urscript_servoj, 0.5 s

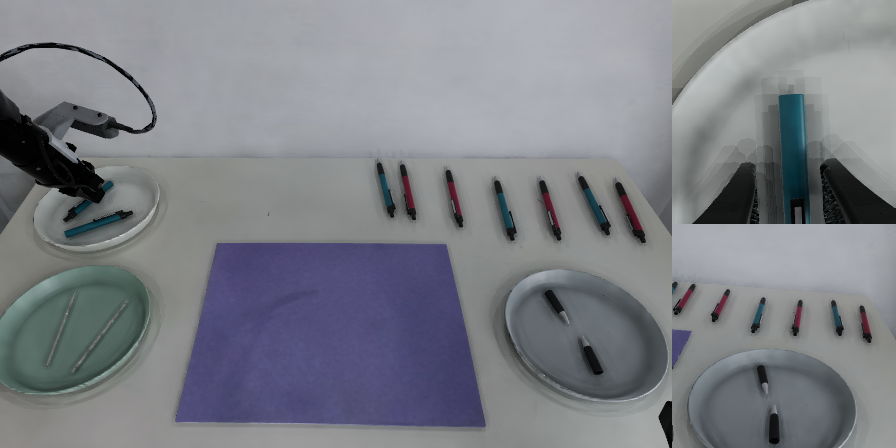R joints 3 0 1 -1 15 -2, 176 -287 158, 98 7 -19, 8 -100 4, 94. L joints 16 147 -136 -23 65 47, 568 406 21, 36 -16 -92, -40 -92 0, 28. Camera 15 2 512, 71 3 -70, 3 -100 -1
servoj([0.0445, -0.0004, 0.0096, -0.0192, 0.2702, -0.0352]) # right
rq_move(0) # right
servoj([0.2760, 2.5591, -2.3658, -0.4027, 1.1300, 0.8177]) # left
rq_move(178) # left

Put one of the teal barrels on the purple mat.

servoj([0.2662, 2.5631, -2.3566, -0.3914, 1.1064, 0.8151]) # left
rq_move(255) # left
